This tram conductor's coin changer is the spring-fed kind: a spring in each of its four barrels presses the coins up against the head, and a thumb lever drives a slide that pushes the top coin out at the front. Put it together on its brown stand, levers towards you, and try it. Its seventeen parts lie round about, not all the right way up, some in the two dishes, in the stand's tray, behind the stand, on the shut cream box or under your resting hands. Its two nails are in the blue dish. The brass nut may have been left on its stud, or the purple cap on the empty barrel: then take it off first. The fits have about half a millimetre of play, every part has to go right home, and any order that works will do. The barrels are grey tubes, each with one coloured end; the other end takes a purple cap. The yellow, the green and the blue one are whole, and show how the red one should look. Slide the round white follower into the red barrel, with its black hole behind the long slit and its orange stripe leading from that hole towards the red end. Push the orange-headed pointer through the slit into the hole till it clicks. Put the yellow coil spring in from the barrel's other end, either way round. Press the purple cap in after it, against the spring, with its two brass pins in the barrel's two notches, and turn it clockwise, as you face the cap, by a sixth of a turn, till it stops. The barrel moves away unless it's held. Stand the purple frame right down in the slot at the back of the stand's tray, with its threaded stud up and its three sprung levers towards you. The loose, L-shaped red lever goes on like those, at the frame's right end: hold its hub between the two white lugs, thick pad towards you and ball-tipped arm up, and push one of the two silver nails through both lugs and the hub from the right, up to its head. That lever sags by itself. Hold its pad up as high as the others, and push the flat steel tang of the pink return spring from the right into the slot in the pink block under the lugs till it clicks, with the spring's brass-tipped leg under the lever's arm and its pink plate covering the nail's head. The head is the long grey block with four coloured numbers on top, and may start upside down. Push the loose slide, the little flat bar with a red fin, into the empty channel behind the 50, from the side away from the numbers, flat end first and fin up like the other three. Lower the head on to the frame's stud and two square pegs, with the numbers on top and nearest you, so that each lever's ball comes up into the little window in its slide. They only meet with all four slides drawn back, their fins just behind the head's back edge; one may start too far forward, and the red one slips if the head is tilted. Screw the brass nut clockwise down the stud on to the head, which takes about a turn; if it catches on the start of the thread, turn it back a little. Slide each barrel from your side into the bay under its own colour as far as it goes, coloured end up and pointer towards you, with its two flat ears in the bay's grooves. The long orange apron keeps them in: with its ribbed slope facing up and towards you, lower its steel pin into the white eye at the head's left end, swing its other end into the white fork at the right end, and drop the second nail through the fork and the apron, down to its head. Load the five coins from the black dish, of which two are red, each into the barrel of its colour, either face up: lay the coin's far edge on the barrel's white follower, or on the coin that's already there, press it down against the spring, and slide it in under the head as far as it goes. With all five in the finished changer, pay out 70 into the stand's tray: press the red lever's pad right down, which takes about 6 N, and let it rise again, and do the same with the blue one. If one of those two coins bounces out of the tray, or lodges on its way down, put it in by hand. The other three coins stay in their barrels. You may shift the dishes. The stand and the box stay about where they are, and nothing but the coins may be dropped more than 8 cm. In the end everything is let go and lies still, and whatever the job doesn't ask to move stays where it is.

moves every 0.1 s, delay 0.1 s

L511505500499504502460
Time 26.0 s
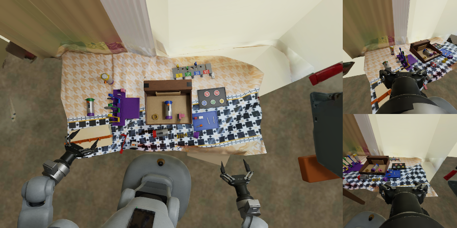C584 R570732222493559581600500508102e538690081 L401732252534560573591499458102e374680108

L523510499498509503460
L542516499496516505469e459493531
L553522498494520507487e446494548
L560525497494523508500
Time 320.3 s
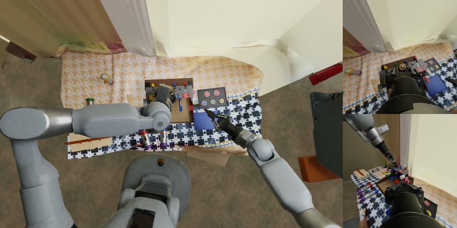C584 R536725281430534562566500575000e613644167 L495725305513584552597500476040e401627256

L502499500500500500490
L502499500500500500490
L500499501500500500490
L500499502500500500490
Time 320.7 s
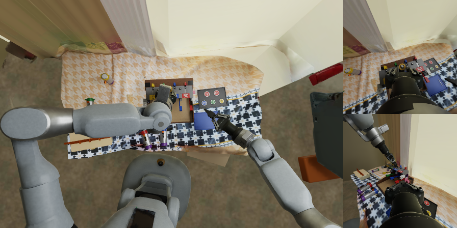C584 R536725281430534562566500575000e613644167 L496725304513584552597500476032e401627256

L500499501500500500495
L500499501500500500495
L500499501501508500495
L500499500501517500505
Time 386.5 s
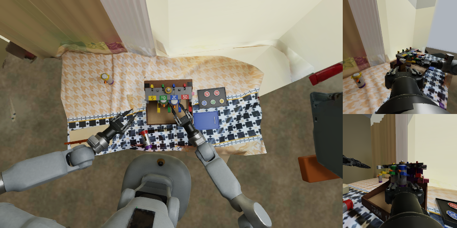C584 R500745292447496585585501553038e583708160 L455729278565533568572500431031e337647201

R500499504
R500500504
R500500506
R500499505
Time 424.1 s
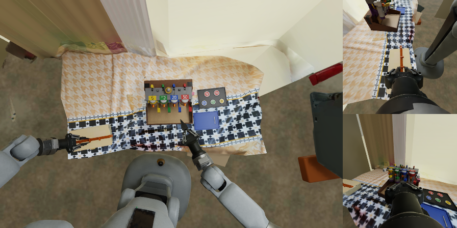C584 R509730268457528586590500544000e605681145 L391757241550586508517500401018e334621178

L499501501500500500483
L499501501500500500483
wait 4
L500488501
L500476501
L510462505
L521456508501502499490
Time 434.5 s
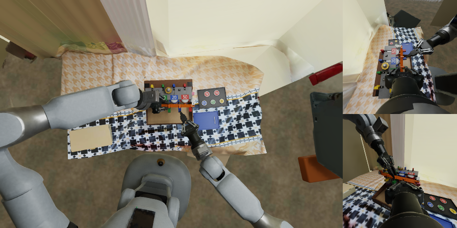C584 R508730279457526586590500544000e601688151 L496731284551586500502499400019e391614250

hold
hold
hold
L500500500501500500514
L500500499501500500505
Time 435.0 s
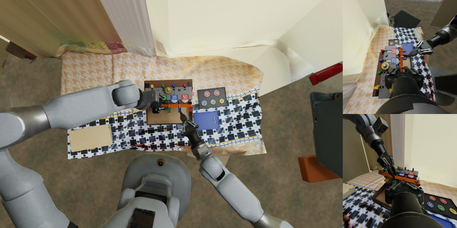C584 R507730279457526586590500544000e601688151 L497731284551586501502500400019e391613249

hold
L500500498
L495491499e498490496
L489483499e493484492
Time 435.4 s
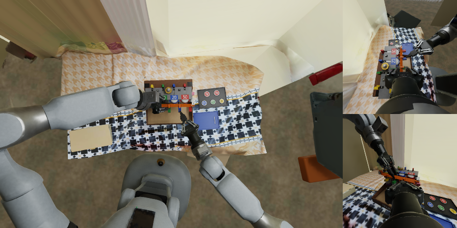C584 R507730279457526586590500544000e601688151 L496730283551586501502500400024e390612248

L487478500
L487480498
L492489498
L496498499
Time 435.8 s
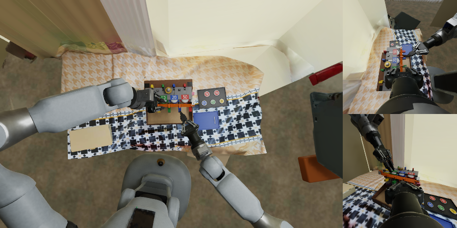C584 R507730279457526586590500544000e601688151 L492721284552586502502501400024e387607245

L498502498
L498501498
L498501498
L499501498
L499501499
L499501499
L499501499
L499501499
L498501499
hold
R500500503
R500500505
R500499505
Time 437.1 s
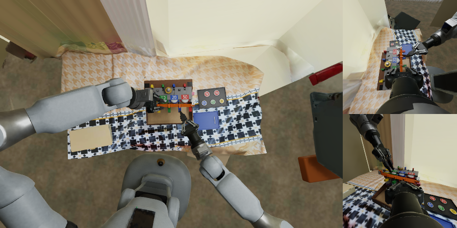C584 R507730280457527586590500544000e601688152 L492722284552586501502500400024e387606245

R501499505
R501499505
R501500504
R500500503
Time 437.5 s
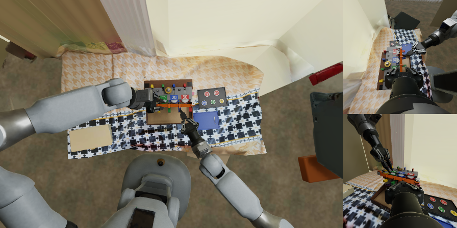C584 R507730282457526586590500544000e600689153 L492722283551586501502500400024e387606245

R500499503
R500499503
hold
hold
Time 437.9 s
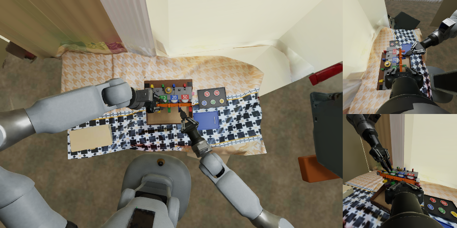C584 R507730283457527586590500544000e601689153 L492722283551586501502500400024e387606245

hold
hold
hold
R500500501
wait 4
R505497492
R509495483501500499500
R511496483502495495515
R509498487502491491515
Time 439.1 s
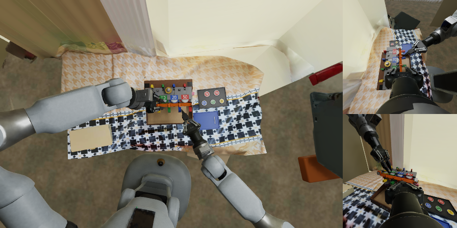C584 R510728278455526585588498547002e603684151 L492722283551586501502500400024e387606245

R516499493504486484513
R518500495506480479505
R524502497507479477500
R524502497507479477500
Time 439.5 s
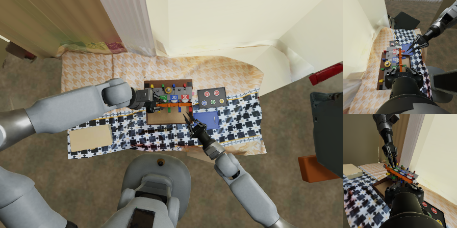C584 R516728275441533574568471567014e608674150 L492722283551586501502500400024e387606245

R523502497506480477500
R523501498506480477500
R522500497507479478500e502494505
R523500497507479478500e501497507
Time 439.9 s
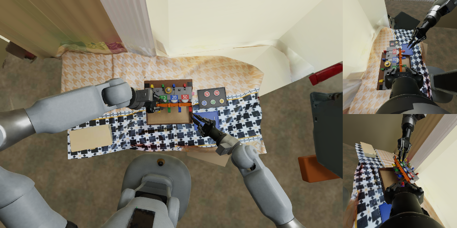C584 R524729273434549557529446579014e611668153 L492722283551586501502500400024e387606245

R523499499507479478500
R521497499507479478500
R521497499507479478500
R519498498507478478500
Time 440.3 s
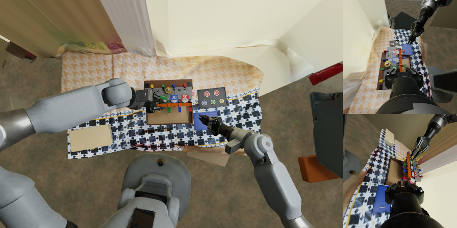C584 R534729272437566541483436575014e611666157 L492722283551586501502500400024e387606245

R519499498507479478500
R518500497507479478500
R518500496506478478500
R518500495506478478500
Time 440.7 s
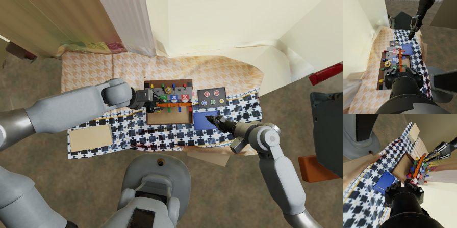C584 R542729270450581530440442556014e610666163 L492722283551586501502500400024e387606245

R518508496507478478500e497504511
R516517495506477478500e497506509
R514531494505478479500
R515541493506478478500
